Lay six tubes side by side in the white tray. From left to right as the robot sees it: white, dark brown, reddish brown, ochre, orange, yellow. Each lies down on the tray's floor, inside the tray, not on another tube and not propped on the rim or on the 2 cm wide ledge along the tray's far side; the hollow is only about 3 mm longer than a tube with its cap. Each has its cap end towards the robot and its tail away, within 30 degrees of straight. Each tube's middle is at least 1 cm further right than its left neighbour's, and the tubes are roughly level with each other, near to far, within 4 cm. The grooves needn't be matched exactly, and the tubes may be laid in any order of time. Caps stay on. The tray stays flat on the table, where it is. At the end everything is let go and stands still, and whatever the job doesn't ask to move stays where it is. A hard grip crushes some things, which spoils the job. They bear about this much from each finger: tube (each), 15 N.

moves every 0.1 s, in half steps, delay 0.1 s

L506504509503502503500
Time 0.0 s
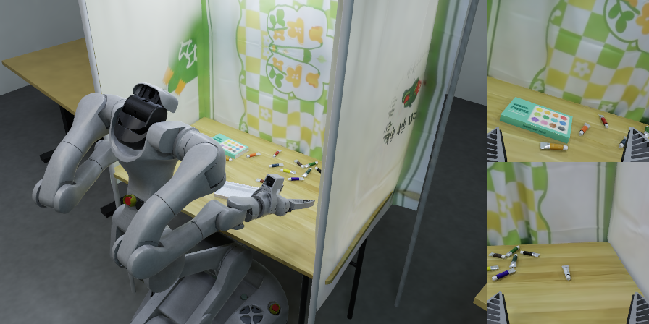C535 R549771592560538571576500435119e428728481 L451764675562530572578468446119e355729541

L514508515506504507500
L526518533514506515500e465554573
L537526547519510522500e461572601
L556528557527516529500
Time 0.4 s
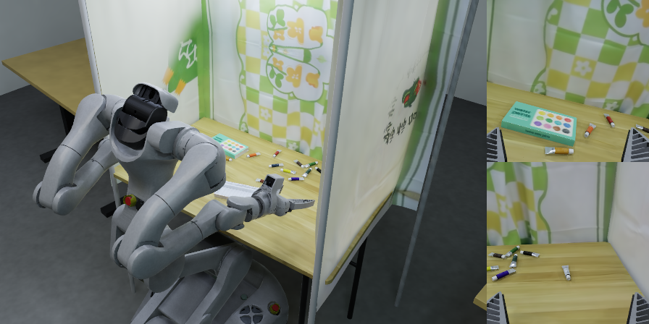C535 R549771592560538571576500435119e428728481 L454767679562531572578478442119e353737550

L560530569532516534500
L567532573532520542500
L568534577534522550500
L568530577531528557500
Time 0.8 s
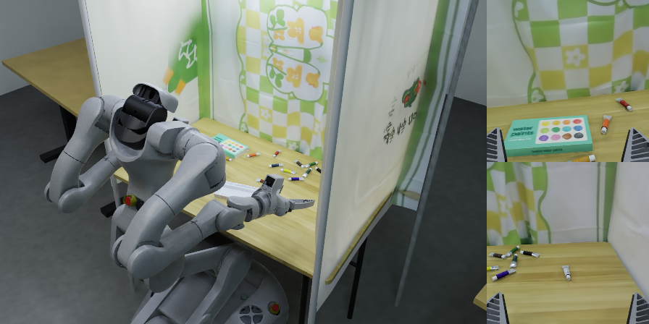C535 R549771592560538571576500435119e428728481 L466775693562534571572512431119e351751578

L563530574528530563500
L563522564526534570500
L561518554523538577500
L548502543521544577500
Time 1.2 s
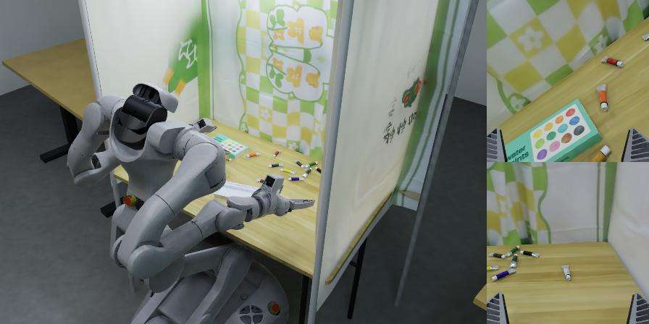C535 R549771592560538571576500435119e428728481 L481785701559553561537550421119e357753623

L538488535521548577500
L532476515514550575500
L547498461503564587500e649352656
L543488452501578596500e657284664
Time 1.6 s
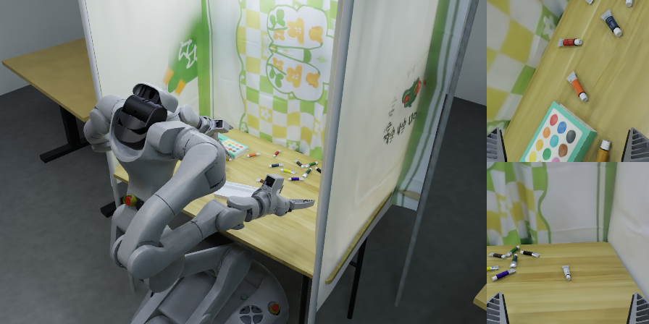C535 R549771592560538571576500435119e428728481 L490789699551571548490561421119e373736656

L533466466501586598500e661236647
L522454479500590594500e652220614
L513450477494592592500e656218578
L512442481489590582500e649240543
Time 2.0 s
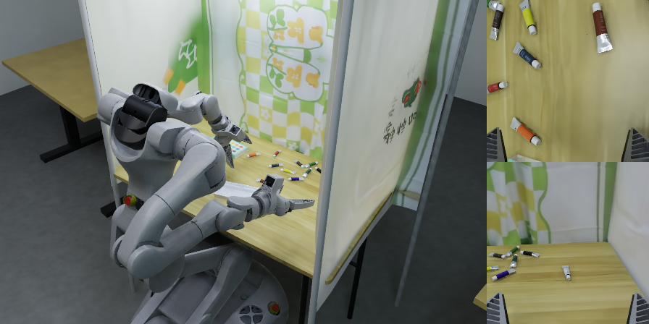C535 R549771592560538571576500435119e428728481 L500794685536590525439543434119e393713673

L520436481485586571500e650264512
L530430487484574551500e632308487
L543428492486556530500e614360471
L545448498492534512500e574422472
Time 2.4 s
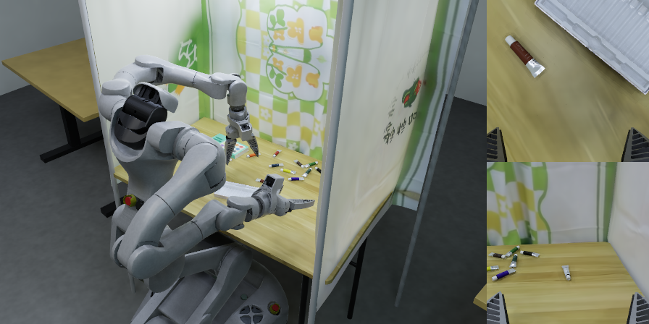C535 R549771592560538571576500435119e428728481 L502791676504600502405505470119e415683677

L530474496495518505500
L511492495497508503500
L503498497
hold
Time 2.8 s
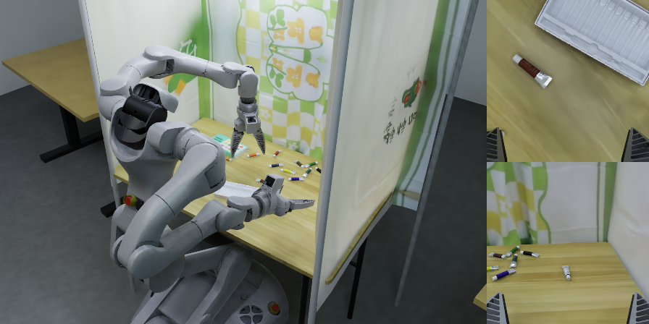C535 R549771592560538571576500435119e428728481 L506787676500600499402500482119e424674673

hold
hold
L486506511500488500460
L475514526500474498460
L453528549501452496460
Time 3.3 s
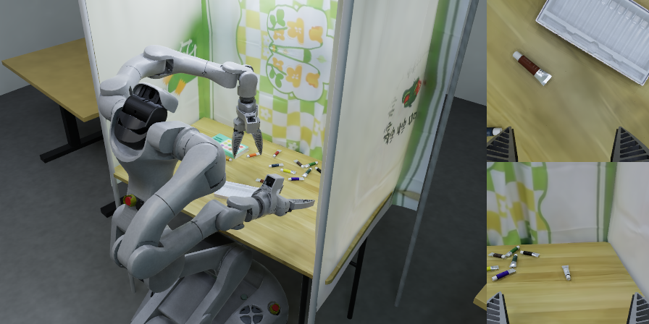C535 R549771592560538571576500435119e428728481 L505787677501600499403500476086e422675674

L433542566501436494460e446498514
L419550579498426492463e437504514
L425536594502422491487
L426538584500426492500
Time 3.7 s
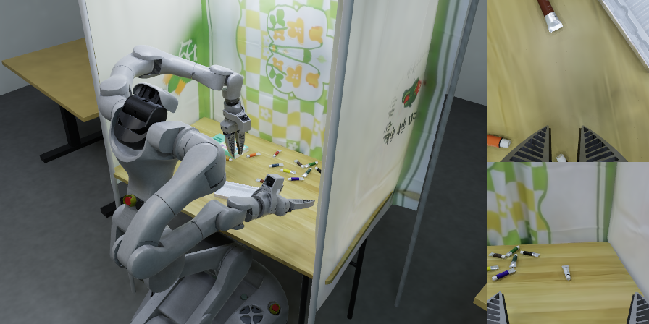C535 R549771592560538571576500435119e428728481 L493795691506600500424505435026e412676676

L427542567497434495500
L446532545497458497500
L465522526498476498500
L484510510498490500500
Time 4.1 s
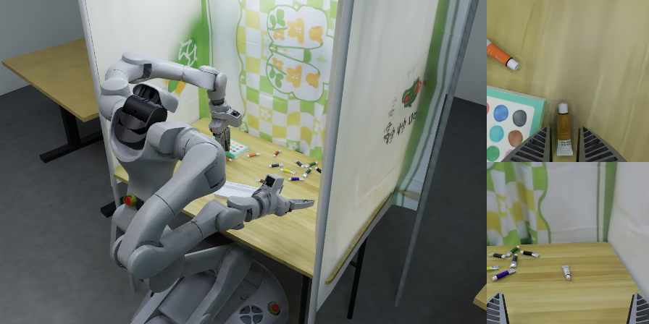C535 R549771592560538571576500435119e428728481 L481801703510599502454506412025e403681678

L493506506
hold
hold
hold
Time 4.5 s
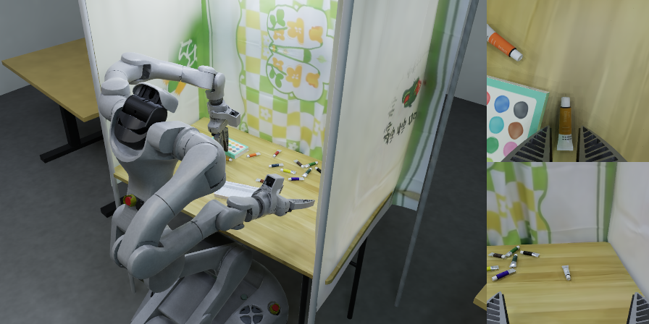C535 R549771592560538571576500435119e428728481 L480802705510599502456506410025e402682678

hold
L500504500
L504504499
L508510498
L510516498502502500500
L508520498
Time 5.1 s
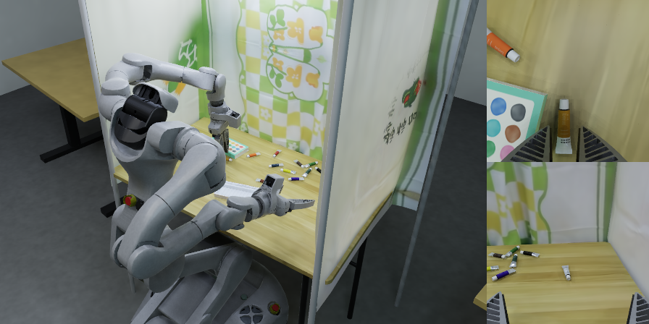C535 R549771592560538571576500435119e428728481 L481804704510600501456506410025e403683678

L504522499
L504522501
L504520501
L504514501500500498493
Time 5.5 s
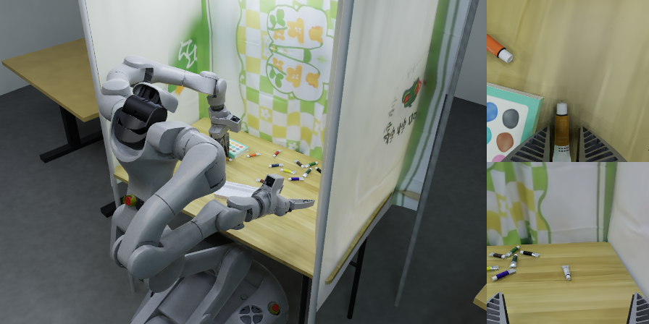C535 R549771592560538571576500435119e428728481 L481808704510600502455506411025e404685678

L504510501500500498493
L504504501500500498492
L502500502502500500495
hold
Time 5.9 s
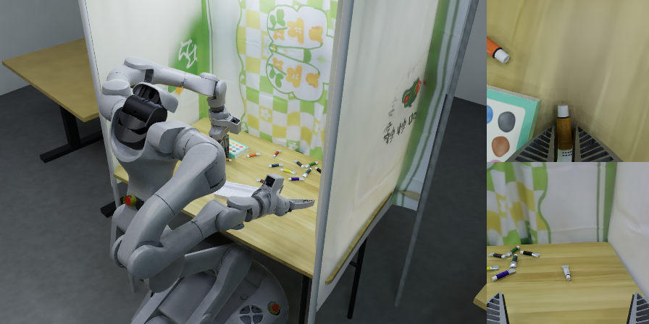C535 R549771592560538571576500435119e428728481 L481810703510599501456506411016e404686678

L503500503
hold
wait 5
L502492500
L502484500
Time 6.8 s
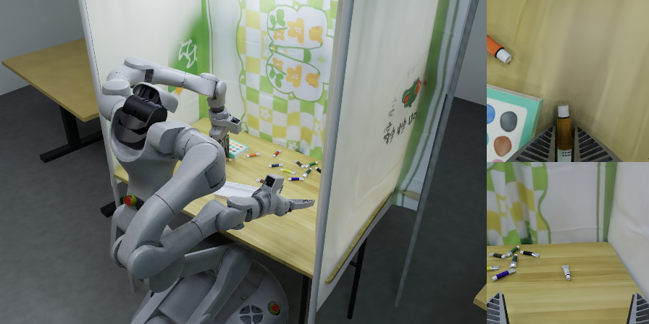C535 R549771592560538571576500435119e428728481 L481810704510599502456507411015e404686678

L502470500
L502458498500502500500
L507458474502518502500
L512462452503534503500
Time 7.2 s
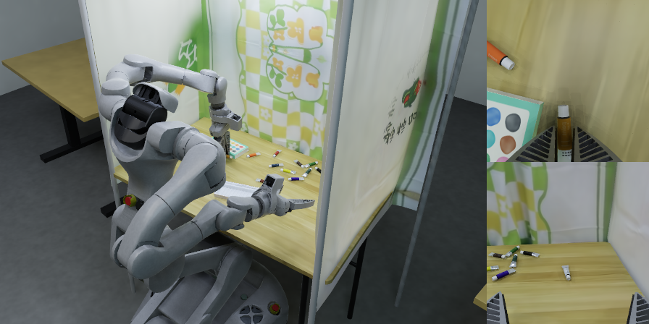C535 R549771592560538571576500435119e428728481 L482804702510599502453507412015e404683678

L526472421505552503500
L536480404507564503500
L539488379506576507500
L543492372506582507500
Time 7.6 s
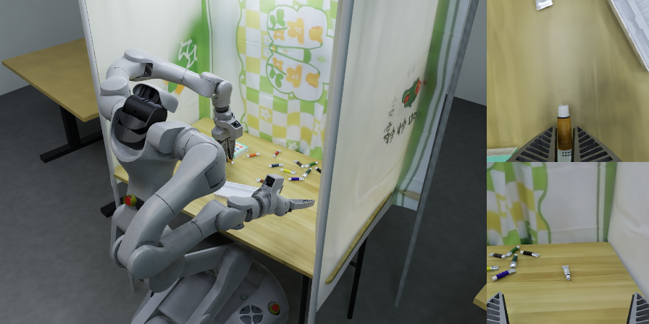C535 R549771592560538571576500435119e428728481 L487801685507600502422507437015e407678677

L544496365506586507500
L542500366506586509500
L538502375504578509500
L534506386504572507500
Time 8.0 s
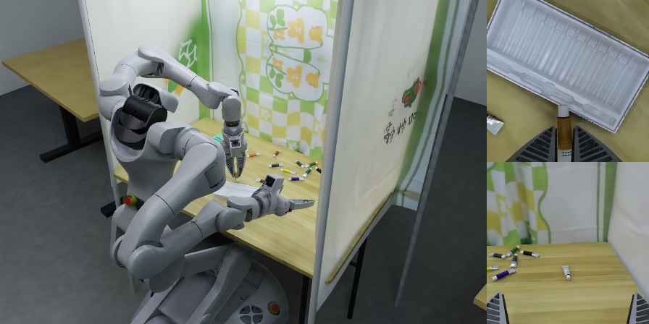C535 R549771592560538571576500435119e428728481 L495801657503600503400504493015e420674674

L524508413503558505500e574472465
L518508435501544506500e566470463
L517498467502524502500
L508498488502508502500
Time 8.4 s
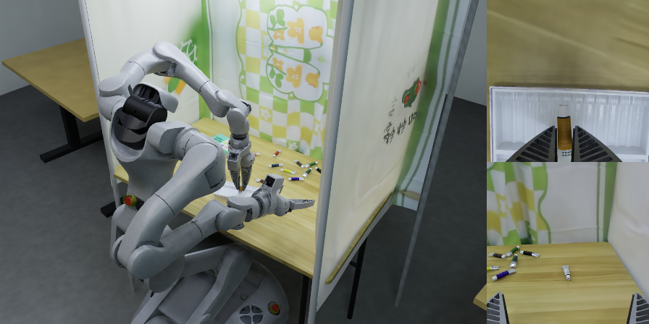C535 R549771592560538571576500435119e428728481 L500803640501600504405500530015e433671669

hold
Le505486493
L499498504e503486495
L501496506
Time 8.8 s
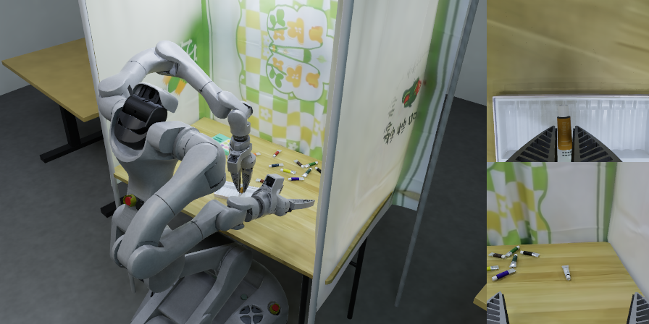C535 R549771592560538571576500435119e428728481 L500803639501600504405499532015e436670667

hold
hold
hold
hold
hold
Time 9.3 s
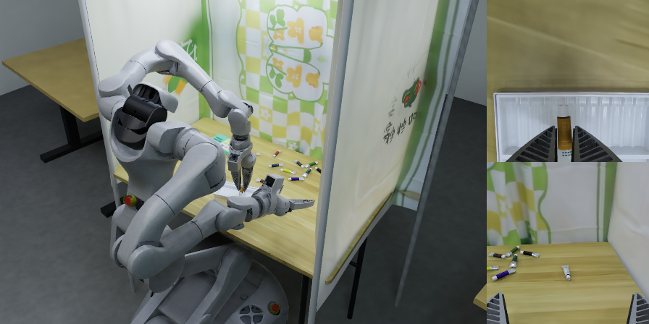C535 R549771592560538571576500435119e428728481 L500803639500600505405499532015e436669667

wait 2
L500502500
L500506500
L500510500
L500514500e508492492
L499518496e512492491
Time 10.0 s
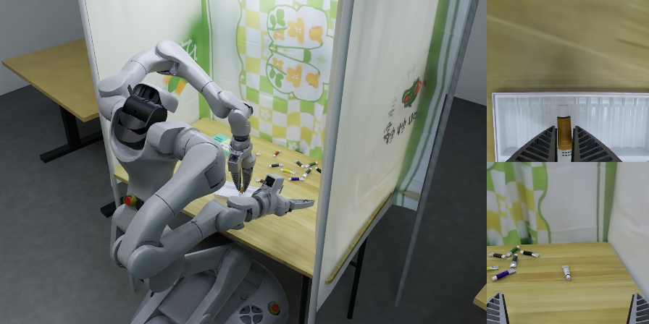C535 R549771592560538571576500435119e428728481 L500804640500600504405499532015e436669667

L501512496
L499514496
L500516498
L500512500
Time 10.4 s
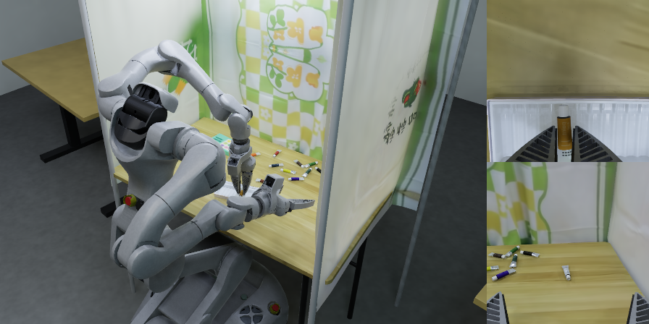C535 R549771592560538571576500435119e428728481 L500807639500600504405499532015e438669665

L500508502
L503506503500500498506
L503504503500500498506e503492495
Le505492495
